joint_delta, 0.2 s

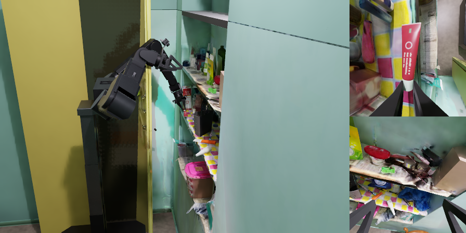R joints 41 111 -95 -128 -82 -42 82, 345 -303 459, 93 0 -37, 10 -96 27, 99. L joints -54 -159 -9 92 65 -8 26, 487 316 38, 34 -31 -89, -93 6 -37, 14. Camera 128 -1757 758, 13 93 -34, 99 -14 0

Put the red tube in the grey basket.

L555470503530431518480486
